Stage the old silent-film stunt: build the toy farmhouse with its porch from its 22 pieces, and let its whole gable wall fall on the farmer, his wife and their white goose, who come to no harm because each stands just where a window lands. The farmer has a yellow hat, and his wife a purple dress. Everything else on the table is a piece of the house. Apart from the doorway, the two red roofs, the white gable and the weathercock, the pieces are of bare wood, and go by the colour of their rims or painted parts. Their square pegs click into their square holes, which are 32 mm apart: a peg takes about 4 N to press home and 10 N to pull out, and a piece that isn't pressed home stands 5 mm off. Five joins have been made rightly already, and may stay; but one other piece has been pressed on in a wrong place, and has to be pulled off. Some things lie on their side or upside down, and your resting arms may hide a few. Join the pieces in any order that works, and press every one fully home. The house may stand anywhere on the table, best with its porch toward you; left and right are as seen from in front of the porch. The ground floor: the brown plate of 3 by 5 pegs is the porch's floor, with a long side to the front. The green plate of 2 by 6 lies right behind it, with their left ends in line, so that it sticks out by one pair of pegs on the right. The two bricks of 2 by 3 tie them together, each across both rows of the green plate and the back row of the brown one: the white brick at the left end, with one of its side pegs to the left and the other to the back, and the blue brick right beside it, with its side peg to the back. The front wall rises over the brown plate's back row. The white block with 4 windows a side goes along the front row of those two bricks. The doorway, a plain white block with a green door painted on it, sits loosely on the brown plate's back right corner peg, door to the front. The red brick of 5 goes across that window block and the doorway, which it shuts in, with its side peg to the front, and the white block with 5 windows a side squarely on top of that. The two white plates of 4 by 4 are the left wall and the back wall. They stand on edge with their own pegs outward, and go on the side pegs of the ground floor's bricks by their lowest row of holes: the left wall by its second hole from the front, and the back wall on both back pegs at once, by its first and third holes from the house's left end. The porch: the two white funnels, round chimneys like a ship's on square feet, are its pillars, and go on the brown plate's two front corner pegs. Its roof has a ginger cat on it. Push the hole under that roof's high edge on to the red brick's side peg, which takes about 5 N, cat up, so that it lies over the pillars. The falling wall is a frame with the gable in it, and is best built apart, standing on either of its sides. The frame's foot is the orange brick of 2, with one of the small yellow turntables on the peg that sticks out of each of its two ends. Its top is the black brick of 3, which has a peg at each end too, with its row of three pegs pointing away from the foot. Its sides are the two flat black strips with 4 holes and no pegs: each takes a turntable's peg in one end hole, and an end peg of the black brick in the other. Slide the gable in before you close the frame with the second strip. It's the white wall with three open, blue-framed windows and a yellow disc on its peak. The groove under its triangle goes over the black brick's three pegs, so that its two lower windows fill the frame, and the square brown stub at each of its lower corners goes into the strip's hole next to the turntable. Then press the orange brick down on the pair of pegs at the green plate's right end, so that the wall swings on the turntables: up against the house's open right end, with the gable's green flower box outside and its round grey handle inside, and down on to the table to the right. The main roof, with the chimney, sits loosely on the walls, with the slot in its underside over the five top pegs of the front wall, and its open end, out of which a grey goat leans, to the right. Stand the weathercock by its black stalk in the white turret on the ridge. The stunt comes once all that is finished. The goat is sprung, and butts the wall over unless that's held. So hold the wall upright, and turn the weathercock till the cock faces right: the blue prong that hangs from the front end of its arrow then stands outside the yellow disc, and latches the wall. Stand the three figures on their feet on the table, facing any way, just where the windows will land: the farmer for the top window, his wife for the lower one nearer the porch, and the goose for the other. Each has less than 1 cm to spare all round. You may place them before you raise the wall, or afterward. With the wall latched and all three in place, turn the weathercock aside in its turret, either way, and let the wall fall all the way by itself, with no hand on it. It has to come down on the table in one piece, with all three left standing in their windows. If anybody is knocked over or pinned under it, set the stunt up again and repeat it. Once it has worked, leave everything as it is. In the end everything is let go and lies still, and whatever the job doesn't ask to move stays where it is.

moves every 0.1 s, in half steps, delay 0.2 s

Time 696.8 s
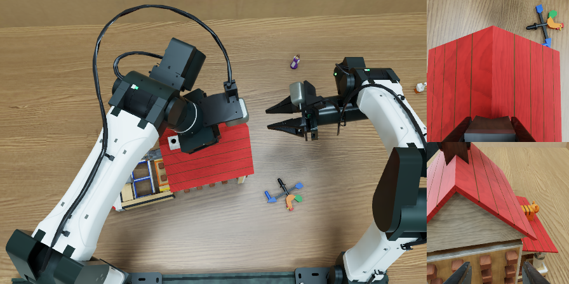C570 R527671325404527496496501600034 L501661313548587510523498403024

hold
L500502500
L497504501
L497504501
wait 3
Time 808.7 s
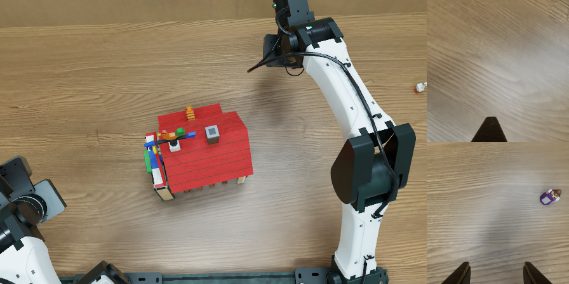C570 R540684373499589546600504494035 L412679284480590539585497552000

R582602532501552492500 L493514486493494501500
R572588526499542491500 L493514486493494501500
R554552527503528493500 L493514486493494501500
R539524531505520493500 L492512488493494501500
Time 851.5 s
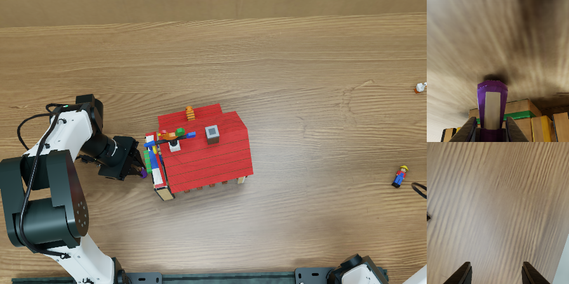C570 R620681269539591515536501407034 L455714307550585484529501596018

L498498506
hold
L498500504
L498498504
L498502504
L498506504
L499508502
L499508502
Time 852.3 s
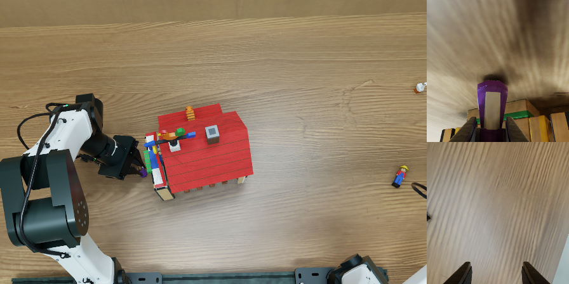C570 R620681269539591515536501407034 L455714307550585484529501596018

L498506499
L499504497
L499502497
hold
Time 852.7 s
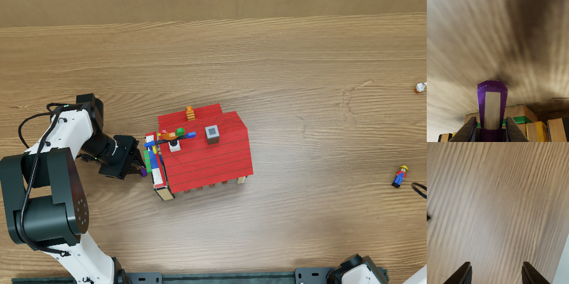C570 R620681269539591515536501407034 L454715308550585485529500596018

hold
hold
hold
L499502497
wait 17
L501502498498500499516
L502502496498500499516
L501502498498500499513
hold
L498496504
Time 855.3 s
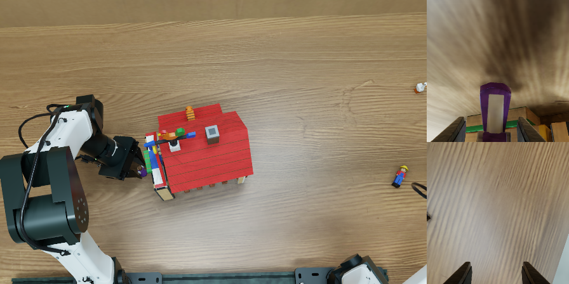C570 R620681269539591515536501407034 L454716307550585484529501596033

L500496504
L500496504
L500496504
L500496504
L500496504
L500496504
L500496504
L500496504
L500496504
L500496504
L500496504
L500496504
L500496504
L500496504
L498496506
L498496504
L498498506
L500498506
L500496506
L498496504
L498496506
L498498506
R508482516503494497500 L488476519511500505500
R516464535509488493500 L478454532518500510500
R529460555509482493500 L469442533520500510500
R540464571507478494500 L465436522515502511500
R546474591503472497500 L454436507516506513500
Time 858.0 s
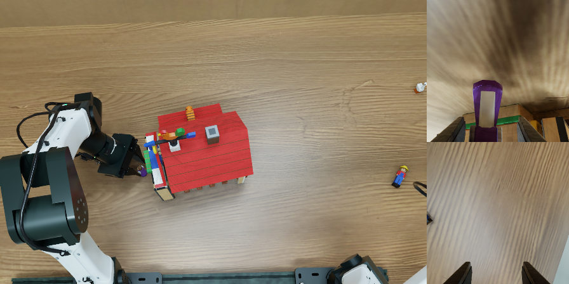C570 R622679271540590517537501407034 L453714310550586487528498596033

R552476604503468497500 L444434500520510515500
R553478617504466495500 L433436479526518522500
R550484623504464495500 L429442464532524527500
R544494627504464495500 L417444454541534537500
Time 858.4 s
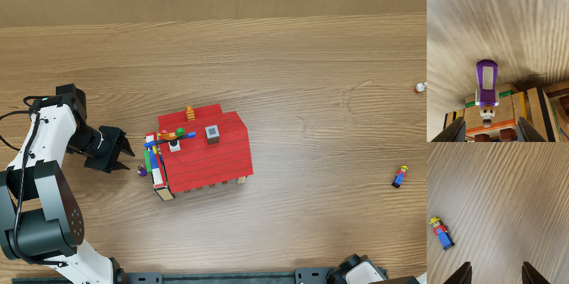C570 R630676284539589524548502412034 L447704310547588492529493596033

R540500627504464495500 L411448450545538543500
R532508631503466497500 L407450444546544552500
R528512631503466497500 L407452437543546559500
R522520633503466497500 L413456429534546564500
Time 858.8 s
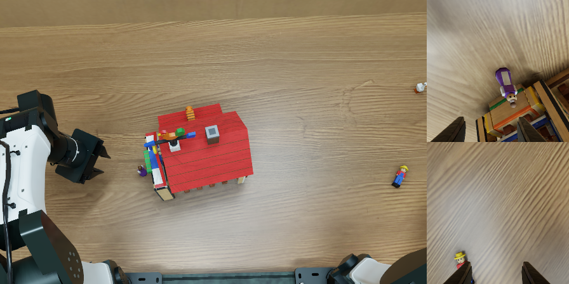C570 R639676304536588531563502422034 L435694305533594510542476588033

R516526632503466497500 L415460423528544568500
R510534632503466497500 L421466419520542571500
R504540632503468497500 L424468416512540574500
R496546628503468497500 L437474424505534567500
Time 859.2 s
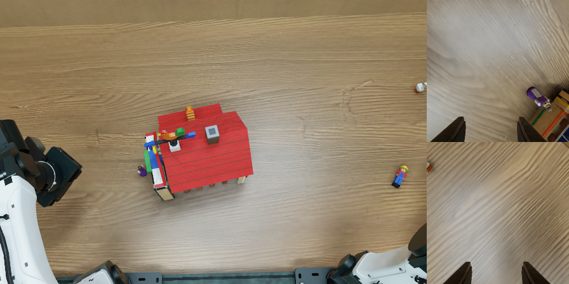C570 R644681324532587538574502433034 L422685296508595529564473572033

R490552628503468497500 L446482432499528560500
R485558624503468497500 L461492447494522545500
R480562622503470497500 L472498458492516536500
R479562608503472499500 L485512479490512518500
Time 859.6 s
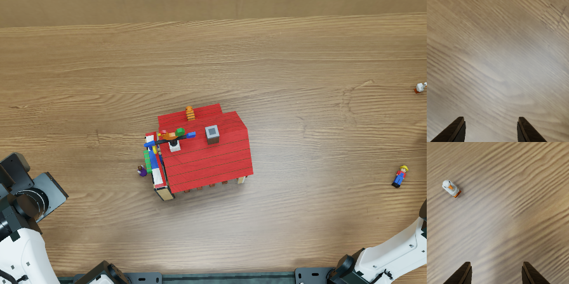C570 R645689344528586544584501445034 L413679286482591539580490560033

R478562599503476499500 L493524491488508502500
R482550579503480499500 L496524494490504498500
R485544563502484501500 L497518492492502499500
R488528545502488501500 L499514493
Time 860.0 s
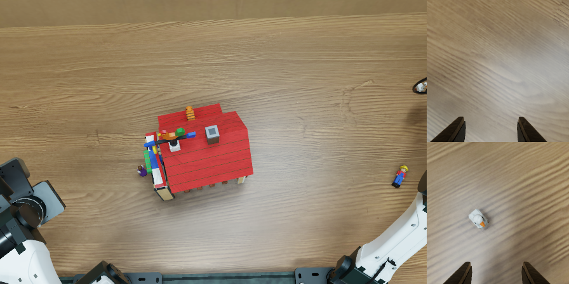C570 R643699359523585548590500456034 L411679283478590538584498555033

R492518534503492499500 L499510493
R490526513497498501500 L499510493
R488540497492502503500 L499510493
R486540496492502503500 L499510493
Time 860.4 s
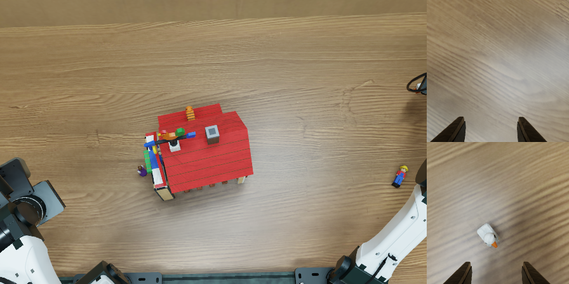C570 R643703363521585548591500459034 L411680283479590537584498554033

R486540498492502503500 L499508493
R487538499494502504500 L498504495
R487534501494502504500 L497502497
R487536499494502504500 L497502497
